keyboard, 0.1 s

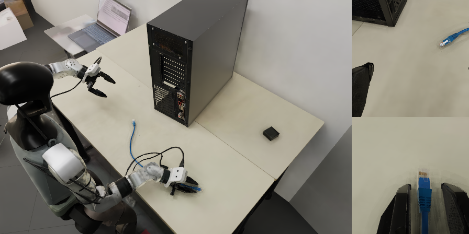R 63 889 435, 90 39 -18, -26 16 -95, 24. L -289 772 831, 84 51 -21, -30 10 -95, 75. Camera 905, 0 75 66, 100 0 0

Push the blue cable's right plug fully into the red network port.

R> f2 w1 x1
